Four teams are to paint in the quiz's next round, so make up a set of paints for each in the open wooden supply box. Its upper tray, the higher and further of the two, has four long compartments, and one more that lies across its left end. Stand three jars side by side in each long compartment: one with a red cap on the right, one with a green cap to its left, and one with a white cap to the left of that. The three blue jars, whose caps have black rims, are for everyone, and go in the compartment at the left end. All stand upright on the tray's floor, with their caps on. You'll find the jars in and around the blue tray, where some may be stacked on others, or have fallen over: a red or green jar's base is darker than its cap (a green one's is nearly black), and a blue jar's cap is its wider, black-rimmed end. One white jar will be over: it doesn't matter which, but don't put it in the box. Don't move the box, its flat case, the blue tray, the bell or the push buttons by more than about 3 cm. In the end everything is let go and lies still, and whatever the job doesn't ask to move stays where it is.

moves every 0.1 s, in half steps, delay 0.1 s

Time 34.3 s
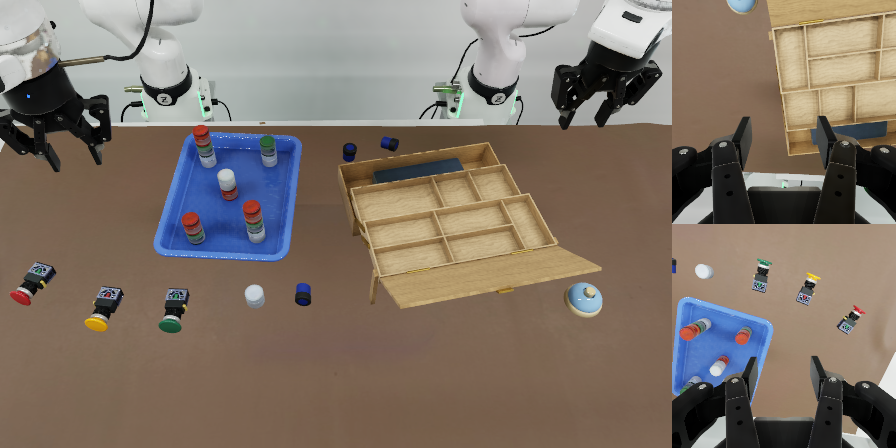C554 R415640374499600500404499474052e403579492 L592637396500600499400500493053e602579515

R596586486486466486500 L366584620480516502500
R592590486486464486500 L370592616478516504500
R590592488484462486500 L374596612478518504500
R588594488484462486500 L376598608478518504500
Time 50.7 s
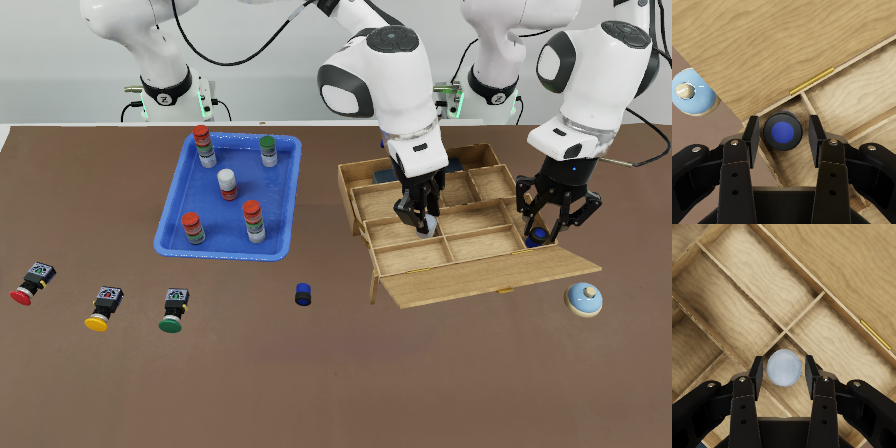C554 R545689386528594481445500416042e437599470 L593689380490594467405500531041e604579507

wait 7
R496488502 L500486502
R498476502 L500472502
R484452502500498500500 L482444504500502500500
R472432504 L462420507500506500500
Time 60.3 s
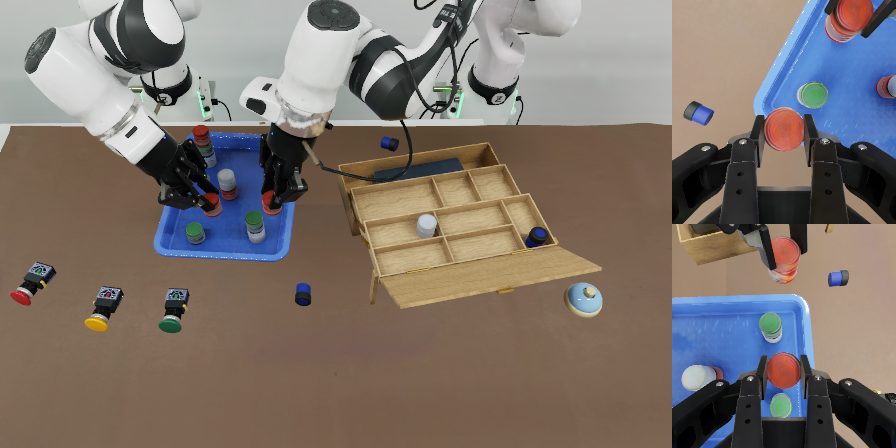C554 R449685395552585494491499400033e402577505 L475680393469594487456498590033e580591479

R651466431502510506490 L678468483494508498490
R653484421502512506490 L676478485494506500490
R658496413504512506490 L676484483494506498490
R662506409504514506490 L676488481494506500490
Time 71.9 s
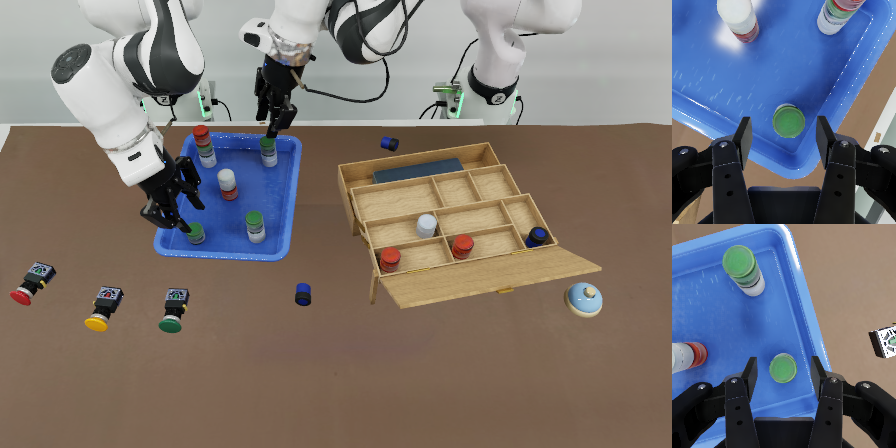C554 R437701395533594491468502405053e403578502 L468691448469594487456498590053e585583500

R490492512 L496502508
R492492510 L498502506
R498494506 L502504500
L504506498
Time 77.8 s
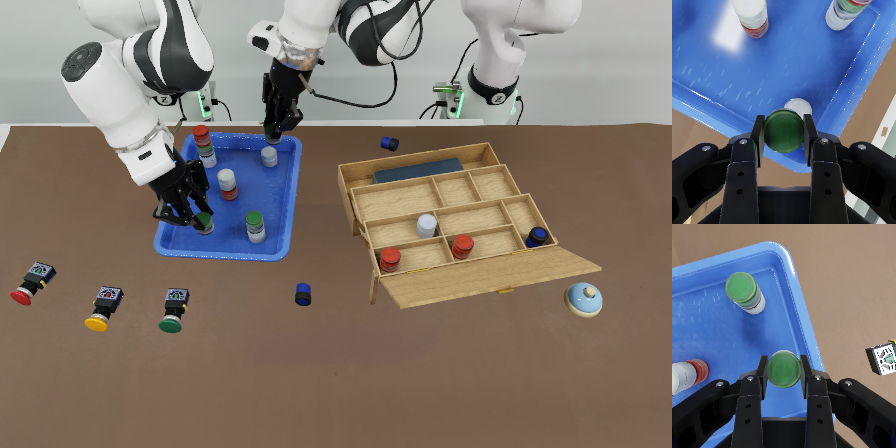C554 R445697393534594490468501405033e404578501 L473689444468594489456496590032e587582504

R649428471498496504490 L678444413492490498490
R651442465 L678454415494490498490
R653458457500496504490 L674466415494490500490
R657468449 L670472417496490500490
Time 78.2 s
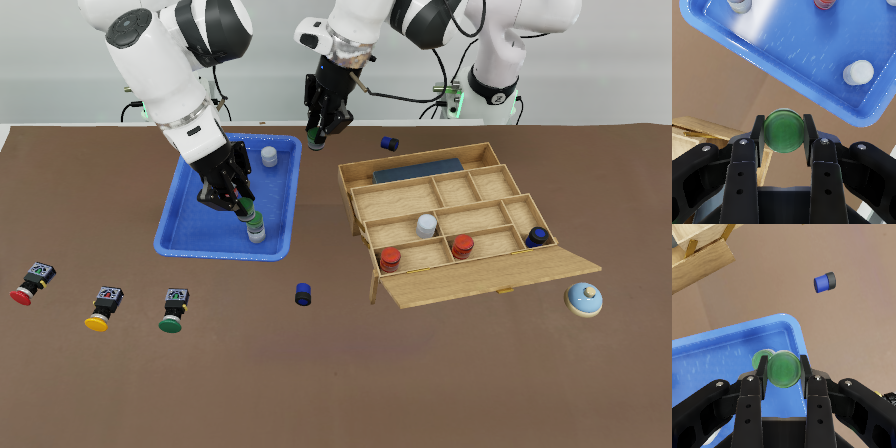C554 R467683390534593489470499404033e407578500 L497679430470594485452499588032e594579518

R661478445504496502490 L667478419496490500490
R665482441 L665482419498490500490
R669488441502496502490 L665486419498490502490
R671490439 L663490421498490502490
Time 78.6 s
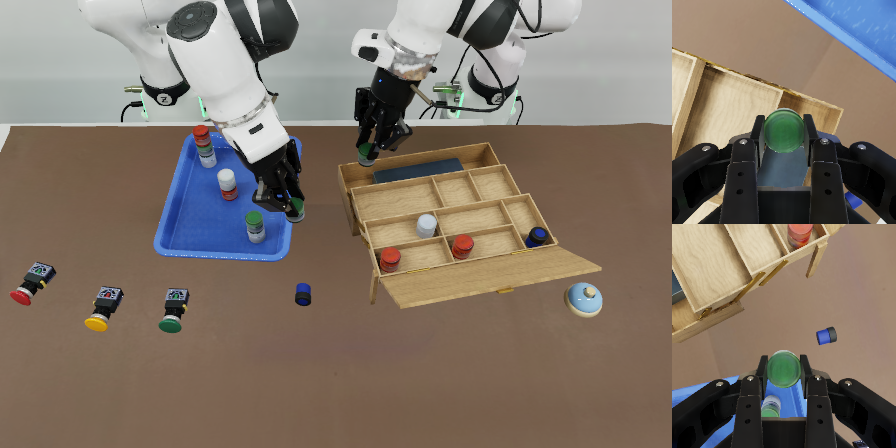C554 R489677385534594490473499404033e412581490 L521676416472594483447500585032e598579523

R675494441502496502490 L661496421498492502490
R677498441 L659500423498492502490
R669504443502498500490 L649504429498494502490
R661510443 L639510430
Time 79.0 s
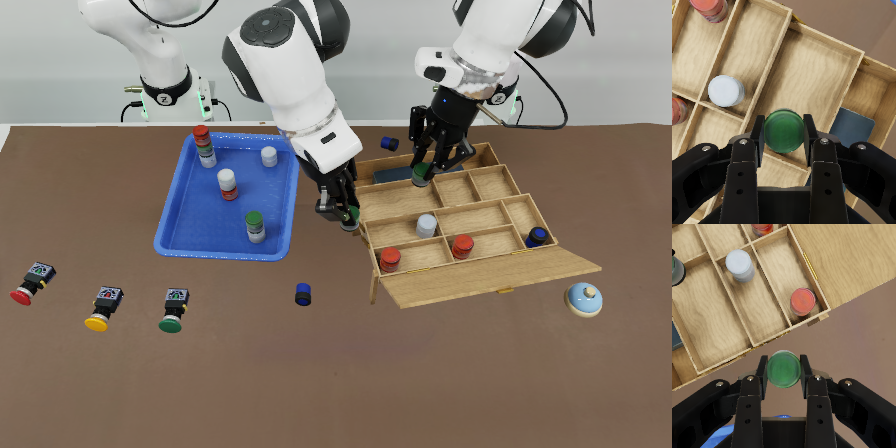C554 R513675379533594492476500403033e421588477 L545675403473594481442500582032e601579522

R637516450500498500490 L613514440498498502490
R619518456 L591518446
R587516466 L561518455500500500490
R564512473 L541516461
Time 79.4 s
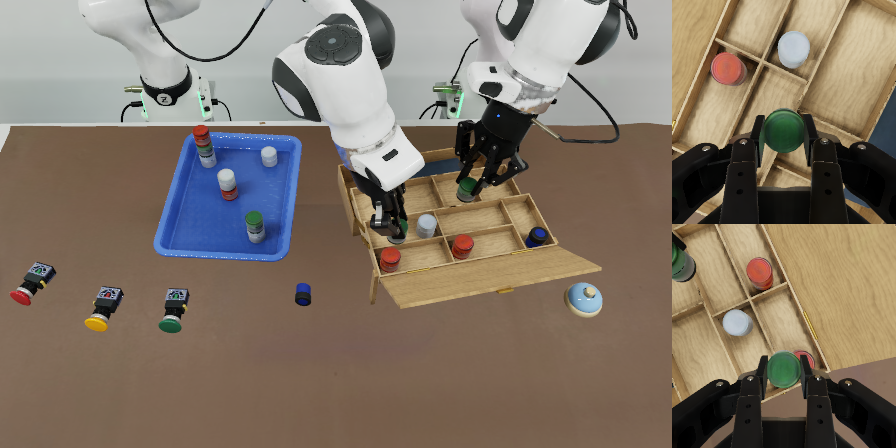C554 R531676374533594493478500402033e430597467 L562676396473594479440500580032e602579520

R540508481 L523512470
R526504486 L512508476
R518502492 L510506482
R514502496 L510504484
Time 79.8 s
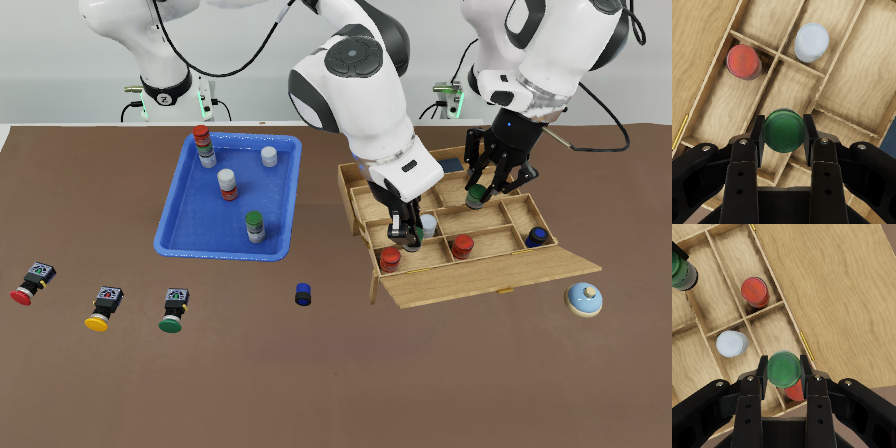C554 R536677371534594493479501402033e433602463 L565677394473594480439500580032e602579518

R514504498 L510504484
R512504498 L510504484
R514504500 L508506486
R510504500 L506506488
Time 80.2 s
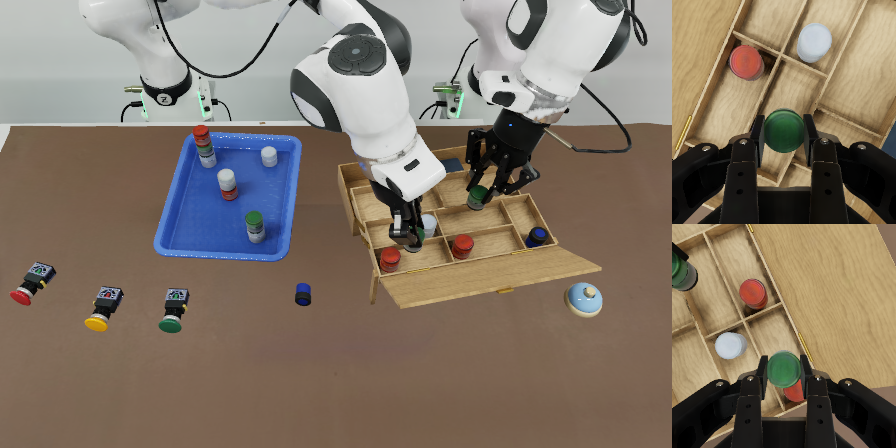C554 R537677371533594492478500402033e434602463 L566677393473594480440500580032e602579517

R506502498 L502504492
L500502496
hold
hold
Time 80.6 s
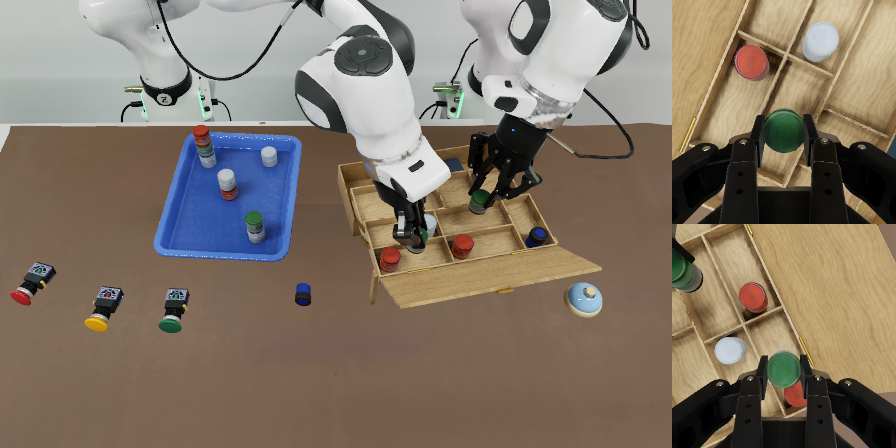C554 R538678371533594492477500403033e435603462 L566678391473594480441500580032e602579515

hold
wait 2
R498520502 L500518502
R498542502 L500540502
R498560502 L500558504
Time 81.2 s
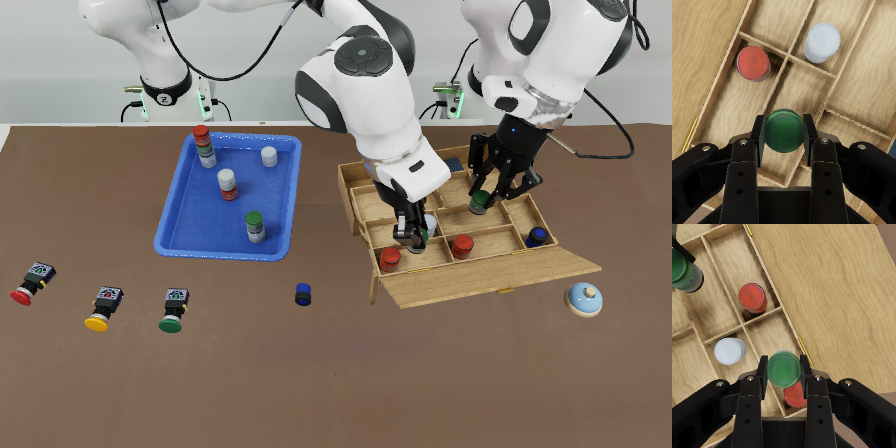C554 R538678371533594492477500403033e435604462 L567678391473594480441500580032e602579515

R498570502 L498572506
R498560502 L494564506
R496546502 L490550506
R496526504 L488530508
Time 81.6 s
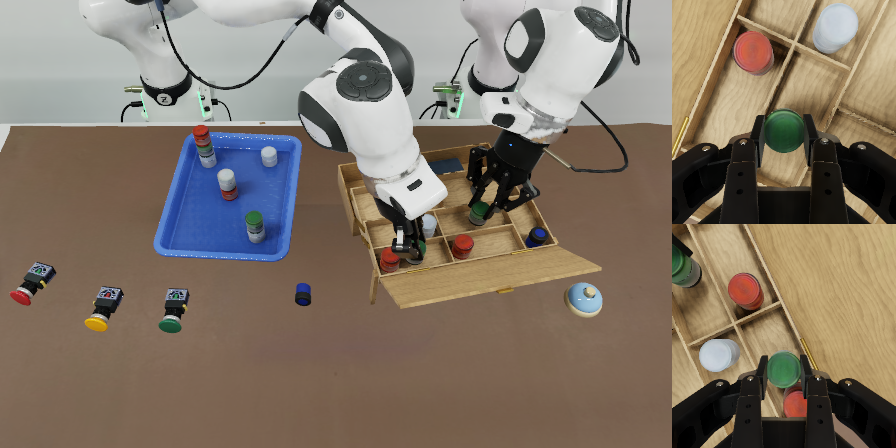C554 R538687370533594493477501403033e436606460 L568686391474594480440501580032e602579511

R494510504 L486516508
R494504504 L488508510
R494502504 L488504510
R494502506 L488504510
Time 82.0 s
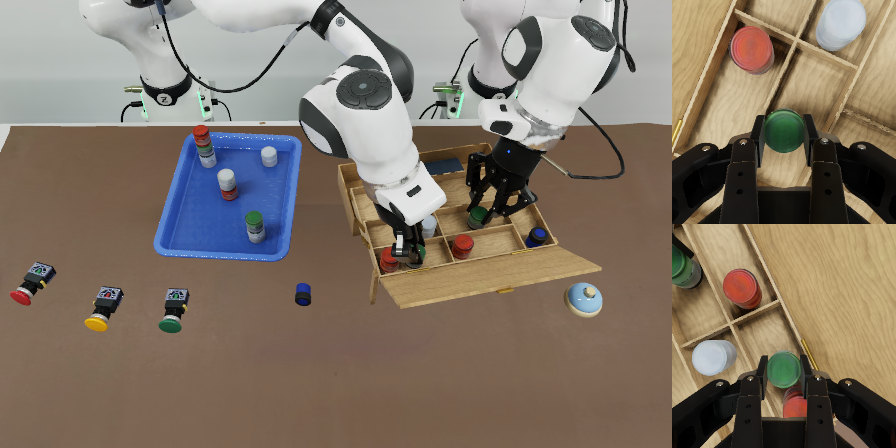C554 R539689370533594493477501403033e436606460 L568688390474594480440501580032e602579509

R494502506 L488504510
R492502506 L490504510
R492500506 L494504508
R490498506 L498502506
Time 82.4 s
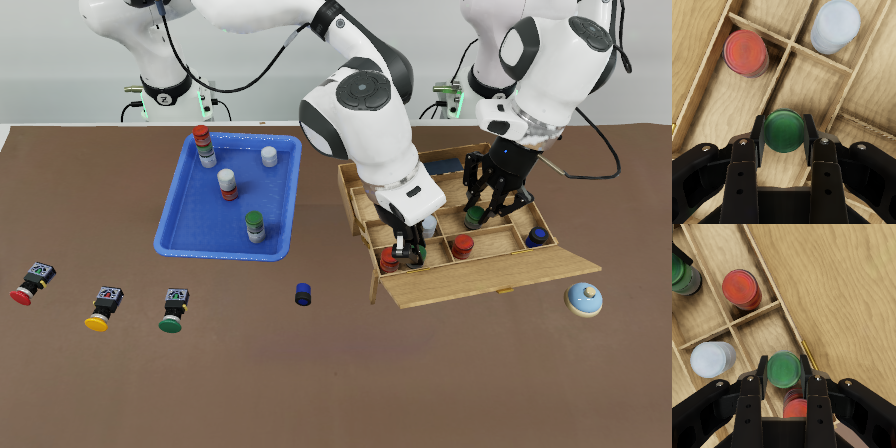C554 R539690370533594492476500403033e436606460 L566689391473594480440500580032e602579509

R490496506 L502498504
R492496504 L502496502
R496496504 L502496502
R498496502 L502496502
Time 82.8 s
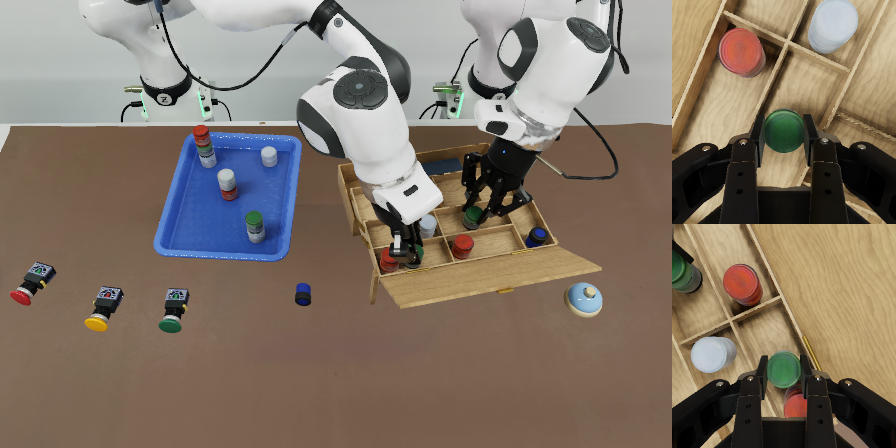C554 R538690371533594492477500403033e435605460 L566690391473594480440500580032e602579510

L502496502
L502496502
L502496502
hold
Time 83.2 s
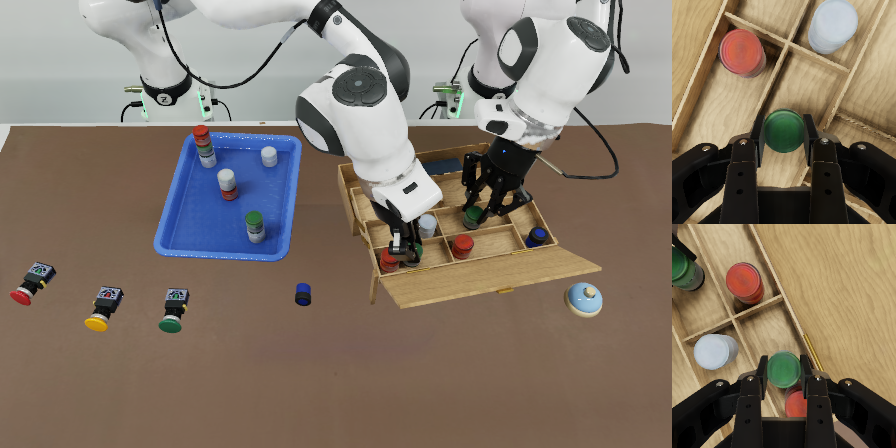C554 R538689371533594492477499403033e435605461 L566689391473594480440500580032e602579510

hold
hold
hold
hold
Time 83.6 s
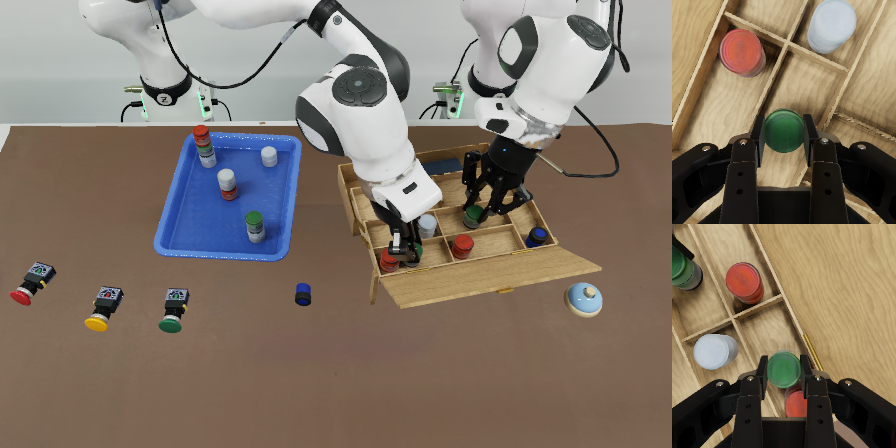C554 R537689371533594492477499403033e435605461 L566689391473594479440500580032e602579510

hold
R504500498502500500514 L500500500500498502514
R502500498502500500509 L500500500500498502510
R504500498502500500509 L502500500500500500510
hold
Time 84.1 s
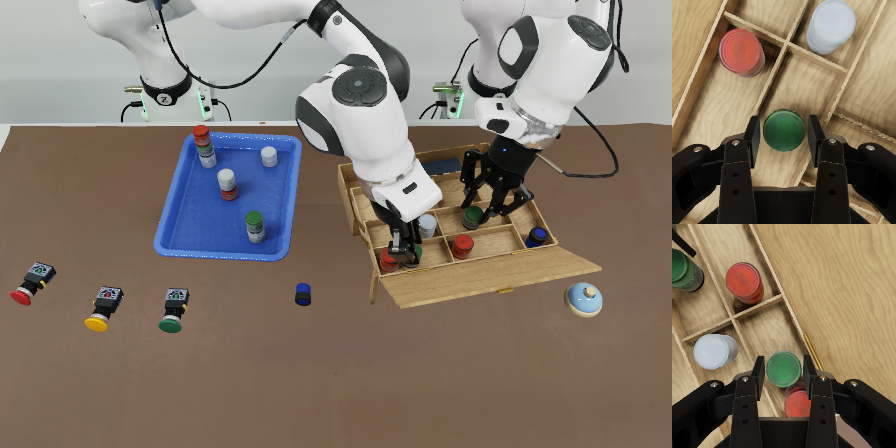C554 R537689371533594492477499403041e435605461 L566689392472594479440500580042e602579510

hold
hold
hold
R504502498
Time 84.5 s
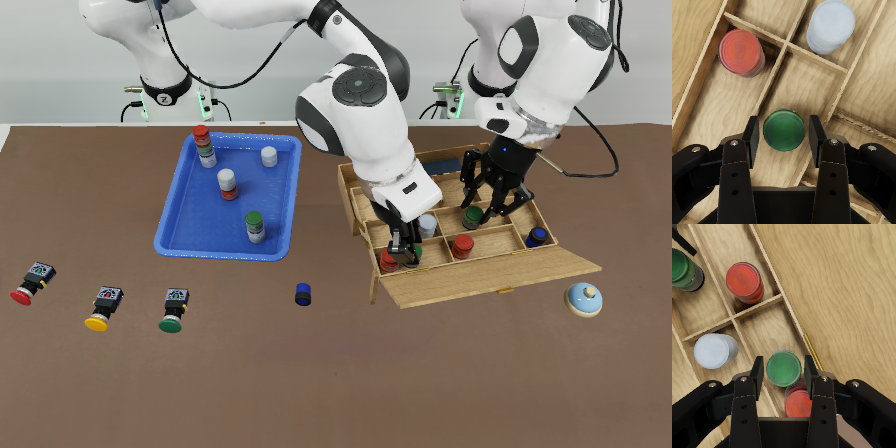C554 R537689371533594492477500403041e435605461 L566689392472594479440500580042e602579510

R504502498
R504504498
R504504498
R504504498
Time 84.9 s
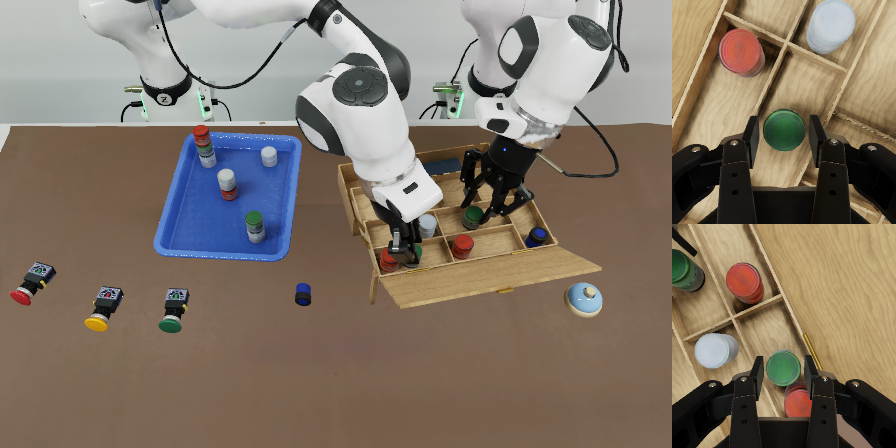C554 R537689371533594492478500403041e435605461 L566689392472594479440500580042e602579510

R504488500 L502488500
R504470500 L502476500
R486444514500498498500 L490452500
R470424527 L478432502
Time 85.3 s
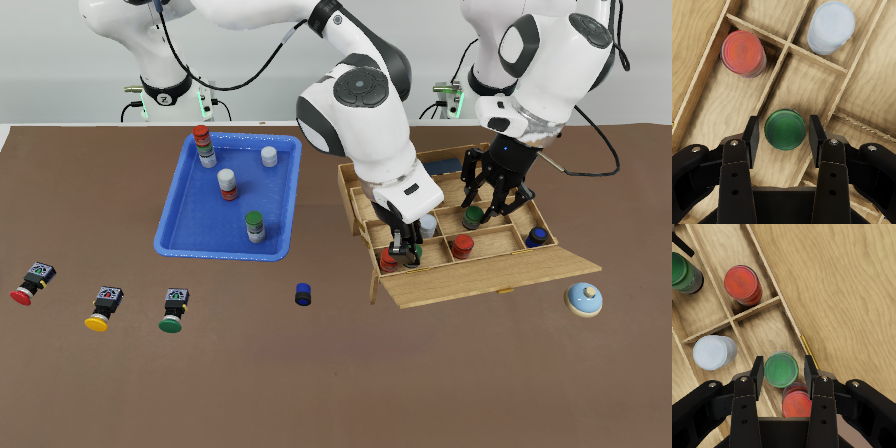C554 R538688370533594493477500403041e435605461 L566688391472594479440501580042e602579511

R427422561500490498511 L440428505502502498511
R386422590500484498511 L402430504504502498511
R350442617500480498511 L368452506504504498510
R324462635498478498500 L350472505504504498500
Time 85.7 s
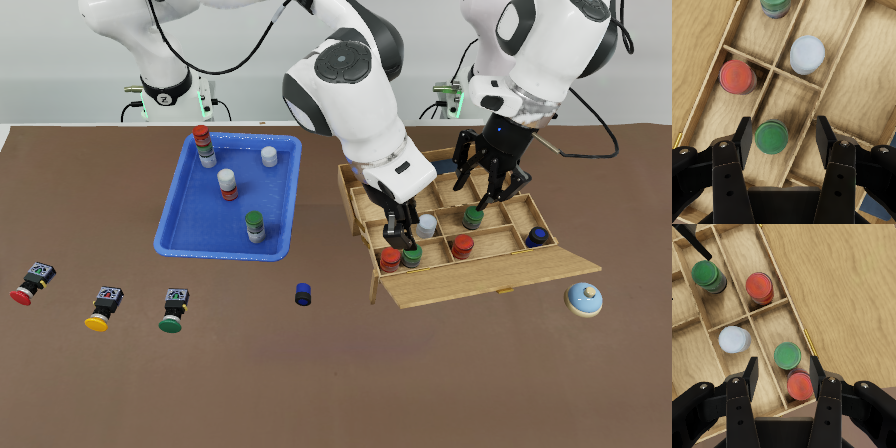C554 R535679372536593494481501402051e432601463 L562679392472593478442501581053e602579516

R313482645496478500500 L346494503504506498500
R311498645494476500500 L346508499506506498500
R311508643494476498500 L344520491506506500500
R314512639494476498500 L340526483504506500500
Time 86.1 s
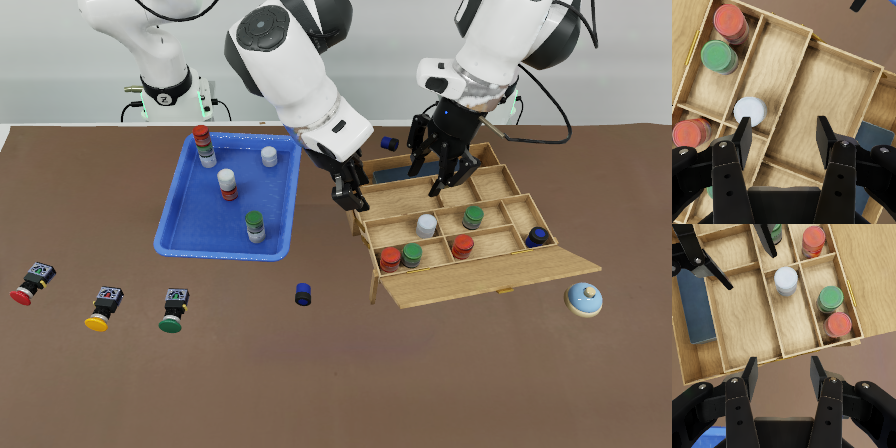C554 R515672388540591502496504400052e418586479 L541674396471594479445502584053e600579516

R314516635494476498500 L338532481504506500500
R314516635494476498500 L334534481504506502500
R318516635496476496500 L332536483504506502500
R320518635496476496500 L332538483504506502500
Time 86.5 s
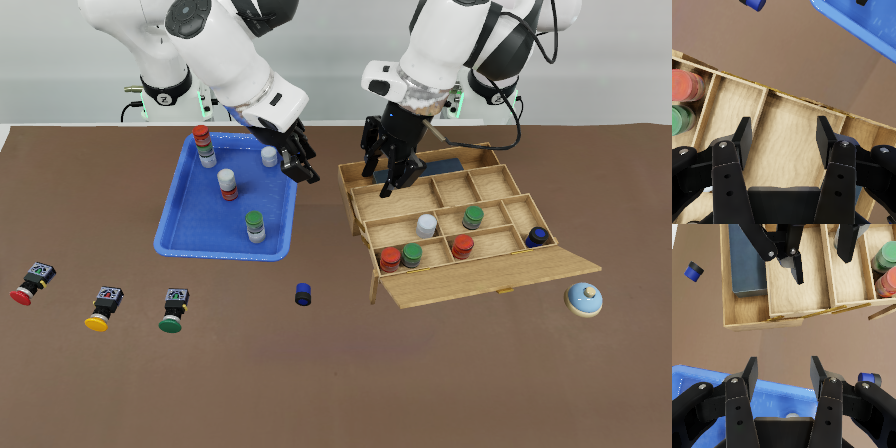C554 R491674406543590509514503401052e409578501 L518677398471594481450502586053e595580506

R322520635496478494500 L332540483504506502500
R326522635496478494500 L332540485504506502500
R330524635496478494500 L330544485504504504500
R334526635496480494500 L330546485504504504500
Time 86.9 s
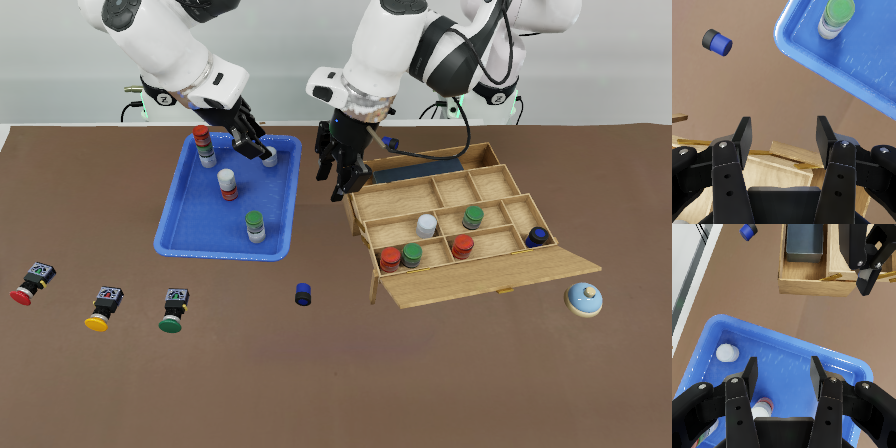C554 R468676422544588516529503404052e402578518 L498681399471594483454502589053e590583494

R344528629496482494500 L338546485504502504500
R350532623494484498500 L346546485504502504500
R372532608494488500500 L366544484
R390530594494492500500 L386540484
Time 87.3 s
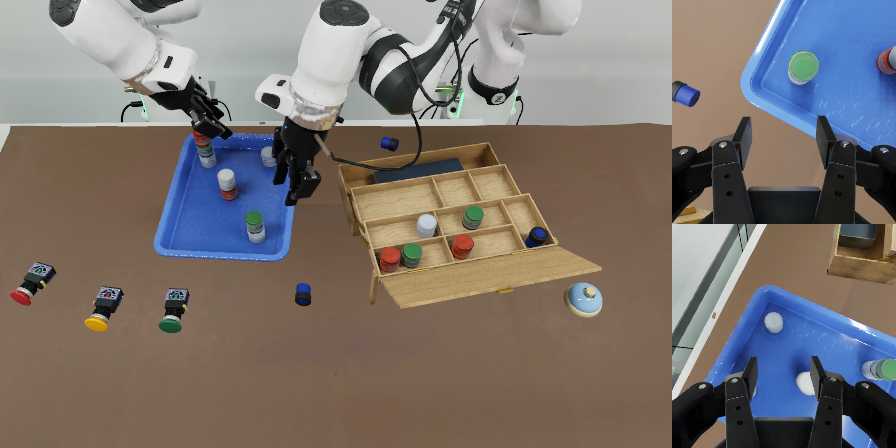C554 R448679437546586522540502408052e396580533 L478686400470594484458502591053e583588484

R419526575494496502500 L414534480
R437524561496498504500 L436526481
R455520545 L456520481
R467518535 L470516481
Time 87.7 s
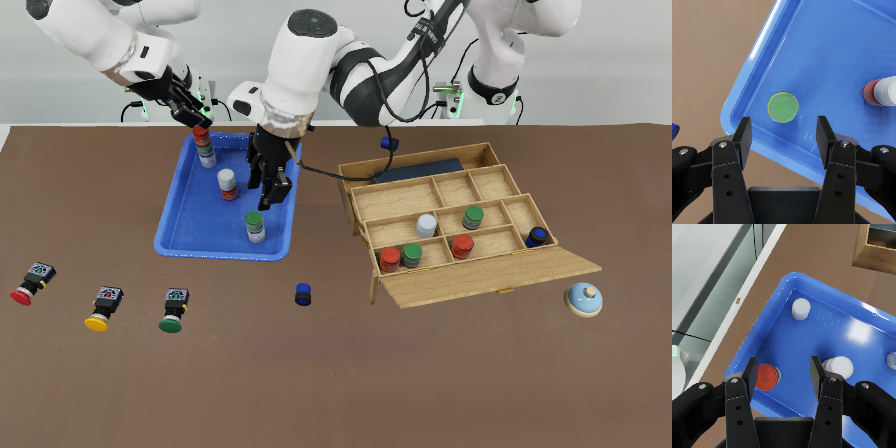C554 R439680444547585523543500410052e394583542 L467689400468594485459501591053e578593478

R471518529 L478514484
R474516528 L482514486
R474516528 L482516488
R478512524 L482516488
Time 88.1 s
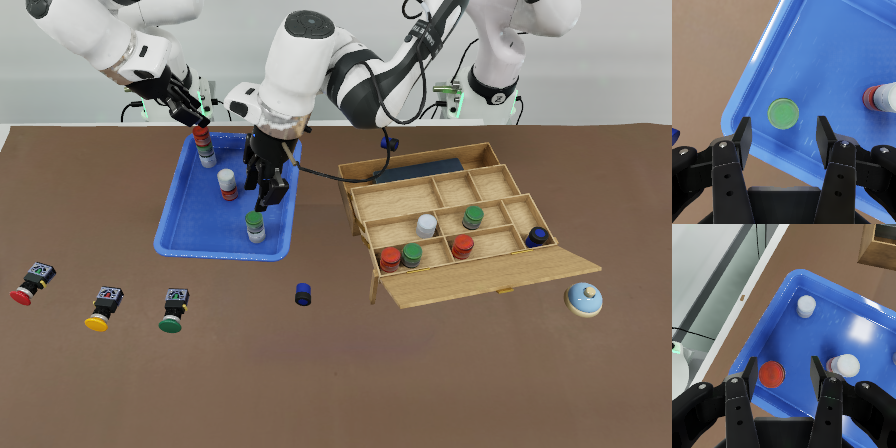C554 R437681445546586523543501410052e394584543 L466689400468594485459501591053e577594477

R486506518 L482516490
R494498510 L486512492
R498496502 L492508494
R500496498 L498500498
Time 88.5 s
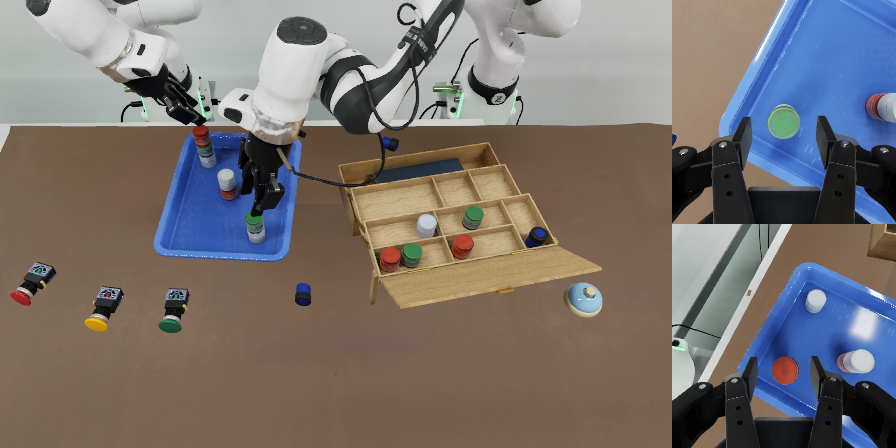C554 R435683449545586522543501410052e393586548 L464691398469594485457500590053e575596475

R500498496 L502496500
R500500494 L504494502
R502502494 L506494504
R502502494 L506496504
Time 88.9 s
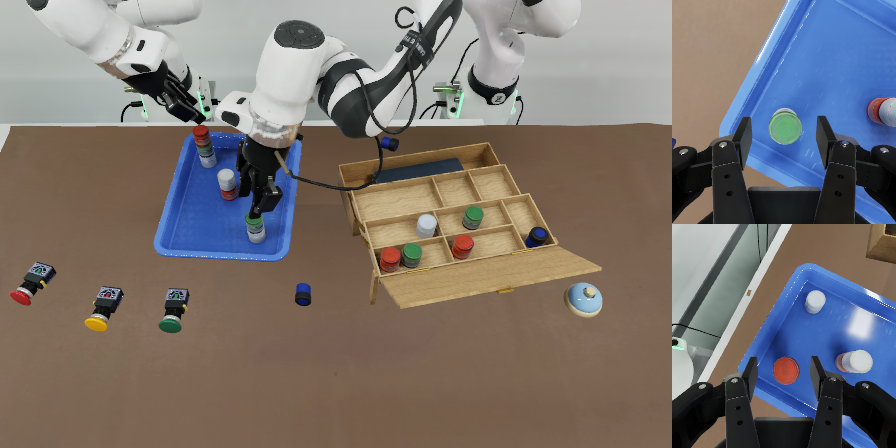C554 R435682449545587521543499410052e393587549 L464692397469594485456500590053e575597474

R502502494 L506496504
R502502494 L506496504
R502502494 L506496504
R502502494 L506496504
R502502494 L506498504
R502502496 L506500504
R502502496 L504502504
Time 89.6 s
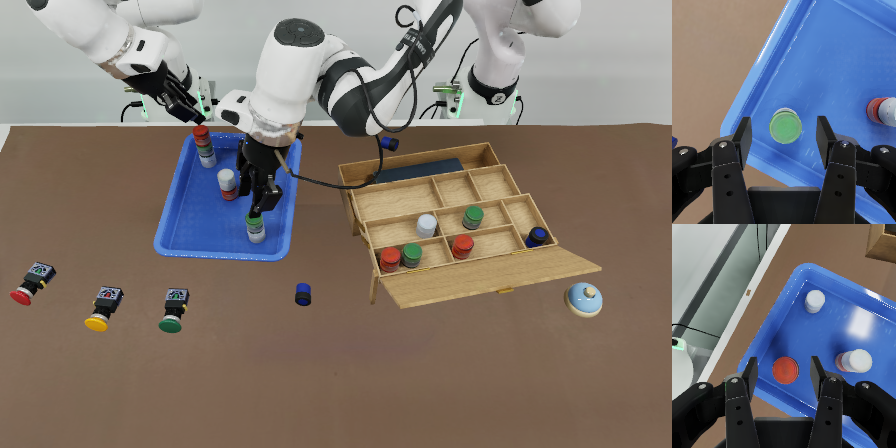C554 R435682449545587521543499410052e393587549 L464691397469594485456500590053e575596474

R502500496 L504502504
R502498496 L504502504
R502496496
R502496498
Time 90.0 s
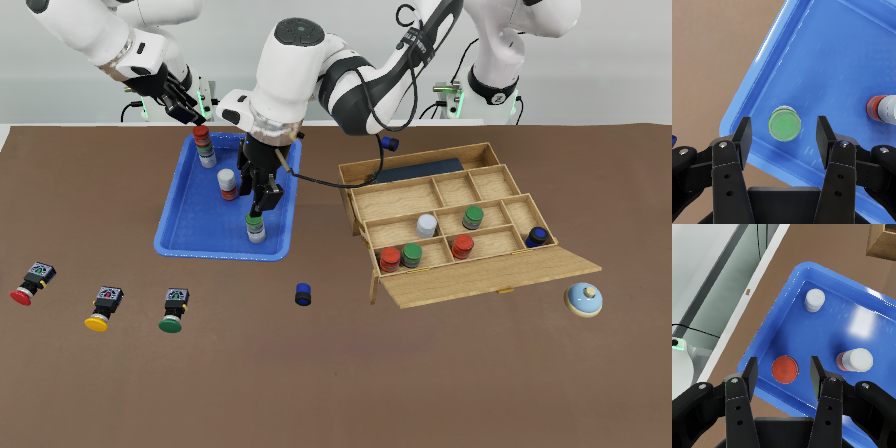C554 R434683448545587521542500409052e393586548 L464691398469594485457500590053e575596475

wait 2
R502500504
R502500504
R502520504 L500522498
R502542504 L500542500
R502560504 L500558500
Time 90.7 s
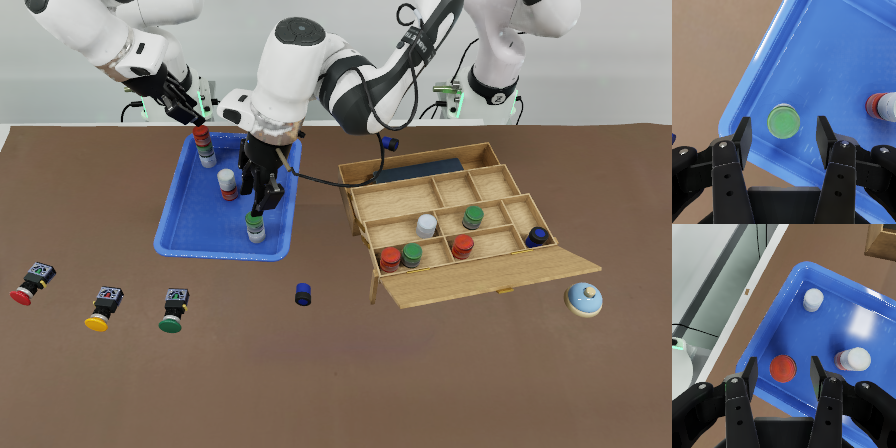C554 R434683448545587521542500409052e393586547 L465692399470594485457500590053e575596475

R502572504 L496568498
R504564506 L490560496
R506550504498496496500 L486550494
R508530504496496494500 L484534492
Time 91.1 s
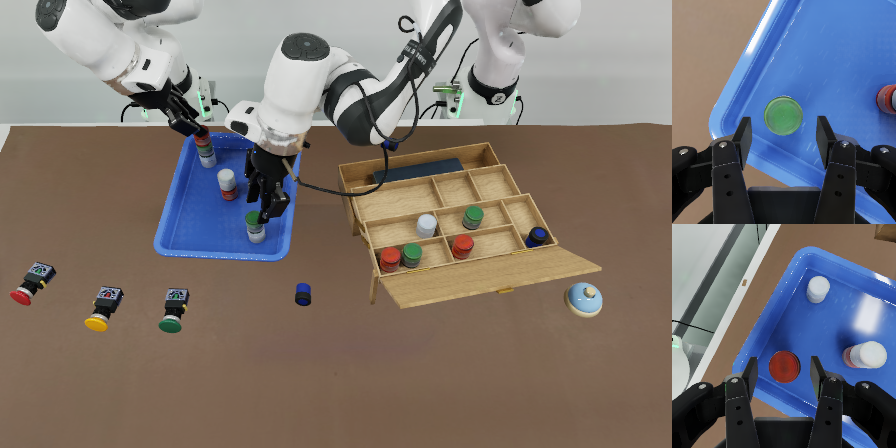C554 R434691448543588522542503409052e393584544 L467699399470594485456500590053e575597474

R508518502496498492500 L484520492
R508510502494498492500 L484512492
R508508502494498492500 L484510492
R508506502494498492500 L484510492
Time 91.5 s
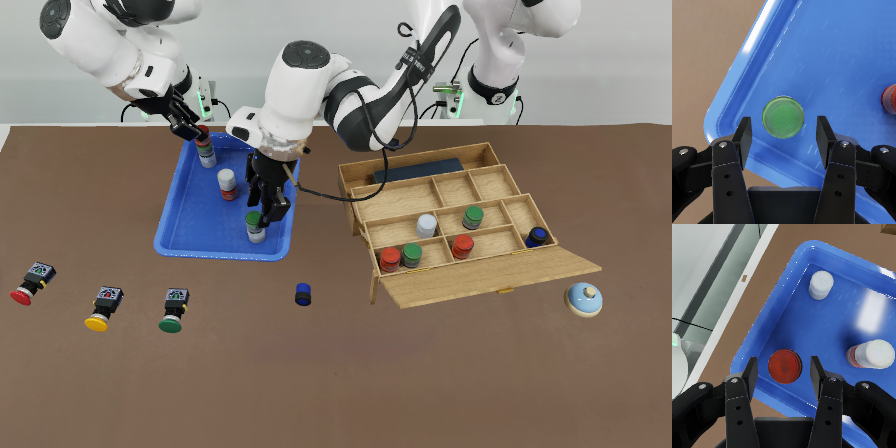C554 R434693448542588523542503409052e394583542 L466701399470594486456500590053e574598473

R510506504496498492500 L484510492
R506506504496498494500 L484510494
R504504504 L486508494
L488504494
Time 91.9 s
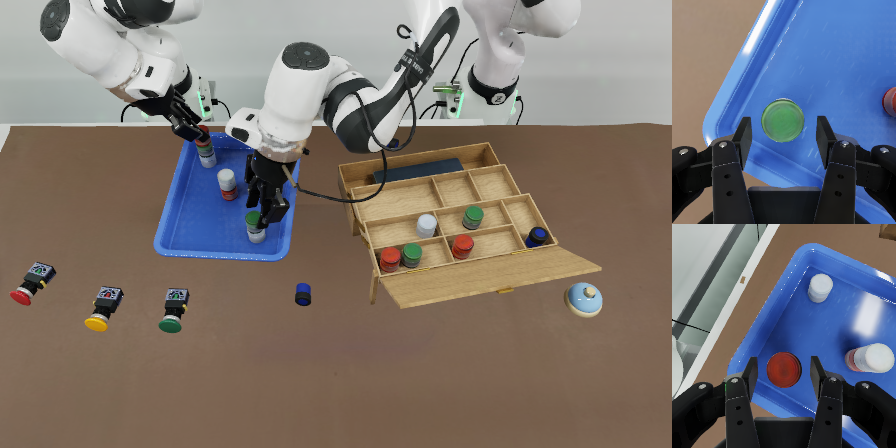C554 R434694448544587522543501410052e394583542 L466702399469594485456500590053e574598473

L492500492
R502496500 L494496494
R502496500 L498496496
R500496500
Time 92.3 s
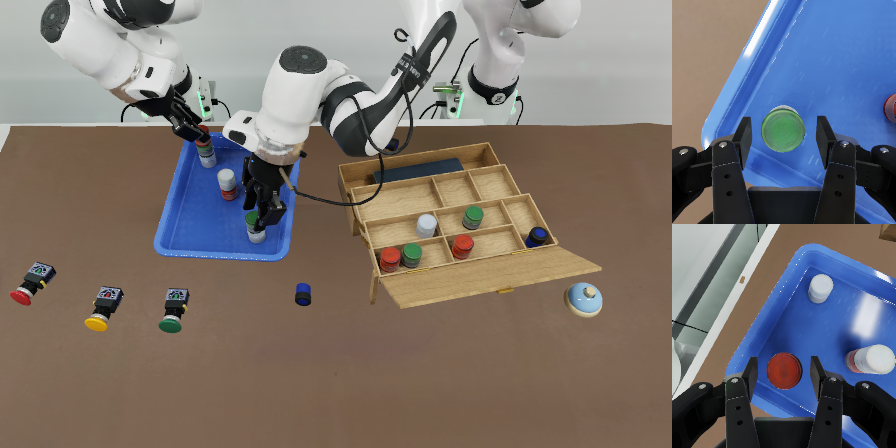C554 R435695448545587522543500410052e393583542 L464703398469594485456500590053e573599472

R500496500
R500496500 L504500504
R500496500 L504500504
R500496500 L504500504
R500496500 L504500502
L504500502
L504500502
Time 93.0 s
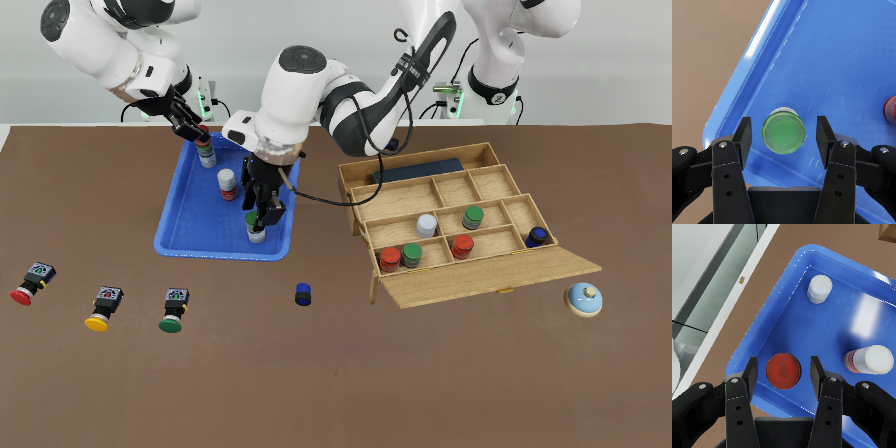C554 R435694448545587521543500410052e393583542 L464703398469594485456500590053e573599472

hold
hold
hold
hold
R500500504502502500467 L502498500500502500467
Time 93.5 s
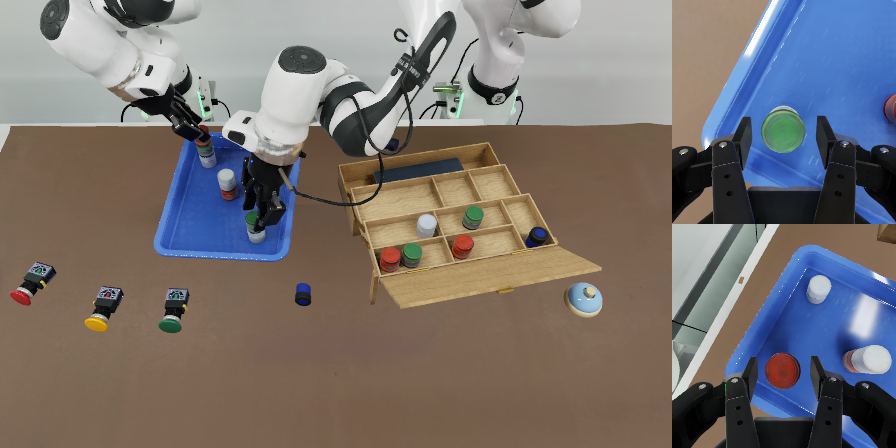C554 R435694448545587521543499410052e393584542 L464703398469594485457500590053e573599472

R500500504502502500467 L502498500500502500467
R500500502502502500467 L502498500500502500468
R500500502502502500484 L502498500500502500484
R500500502502502500487 L502498500500502500487
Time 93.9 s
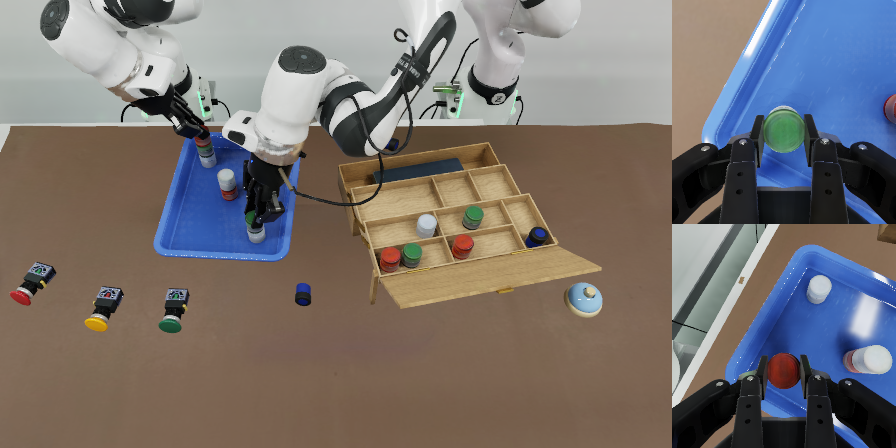C554 R435694448545587521543499410033e393584542 L464703398469594485457500590033e573599472

R500500502502502500487 L502498500500502500487
R500500502500500500487 L502498500500502500487
hold
hold
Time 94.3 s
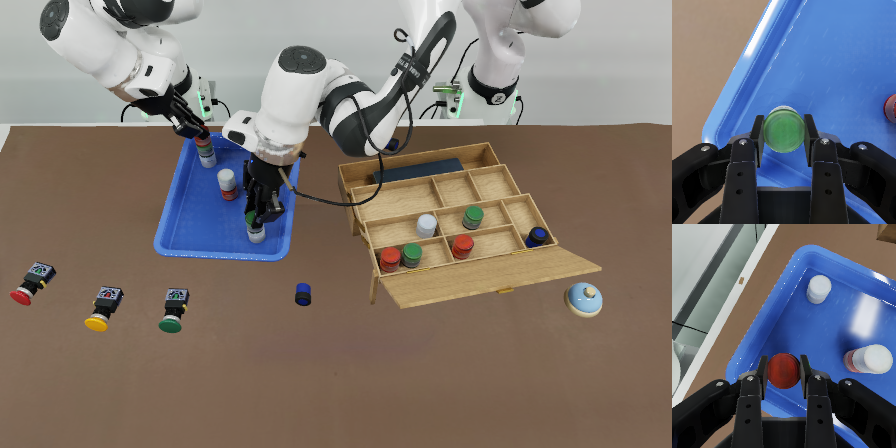C554 R435694448545587521543500410033e393584542 L464703398469594485457500590033e573599472

hold
hold
R500484500 L500482502
R500468500 L500466502
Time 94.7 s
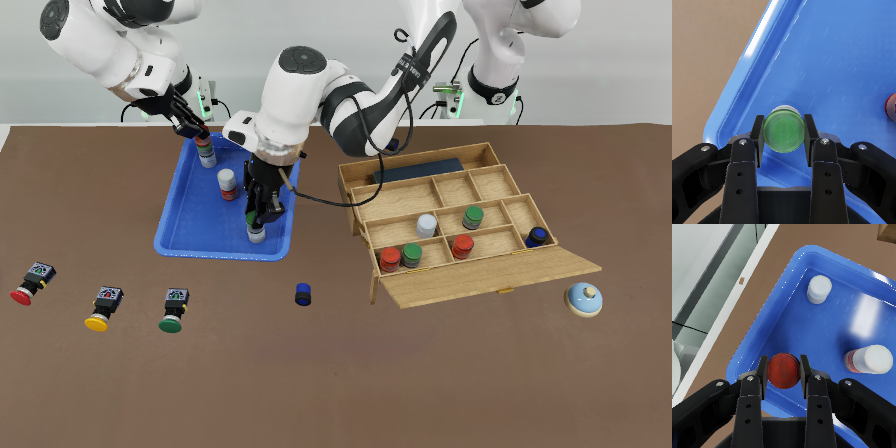C554 R435694448545587521543500410033e393584543 L465703398469594485457500590033e573599472

R516438486500502500490 L516436500
R531412471 L534412497
R571402437498508502490 L580400489
R608406410498512502490 L622400484
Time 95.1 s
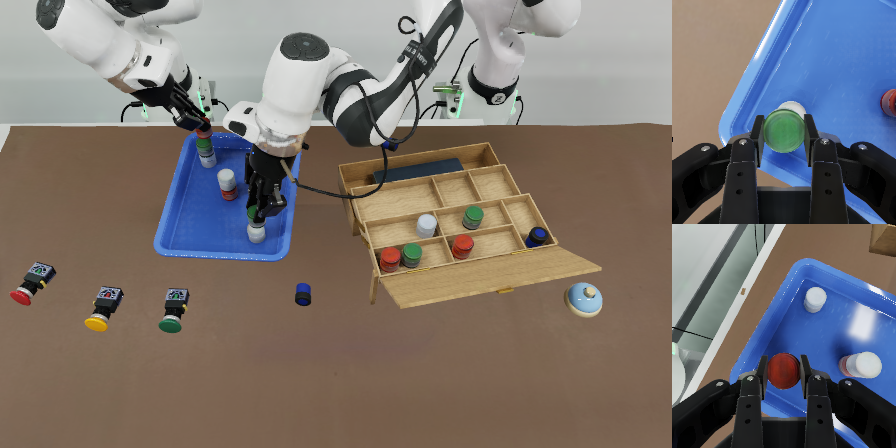C554 R437687448547586521541499409033e393585545 L467695397470594485458501591033e576596474

R640426390500514504490 L658416483502502502490
R656450377504516504490 L682436485
R662478363506516504490 L690454489
R667498355508518502490 L690466491500502500490
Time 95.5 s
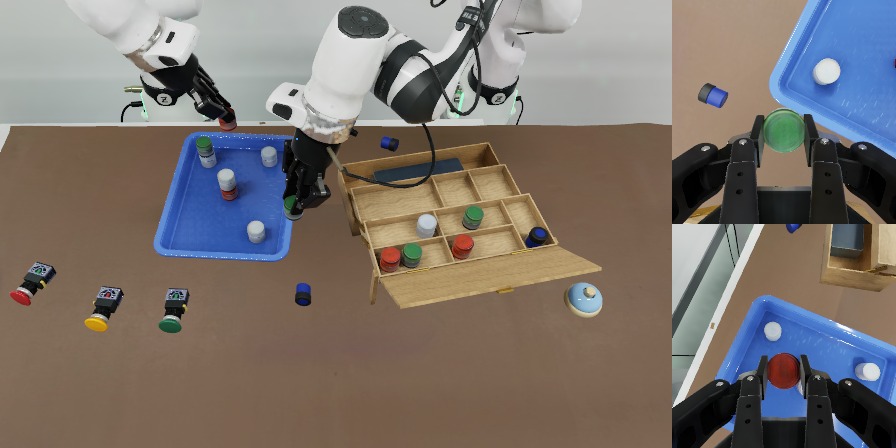C554 R455672437548587513533496406033e393583540 L488681390469594486459500591033e586588482

R671512349510518502490 L686474491
R675518347508520502490 L684480489
R679522347508520500490 L686484485498500502490
R683524349506520498490 L684488483
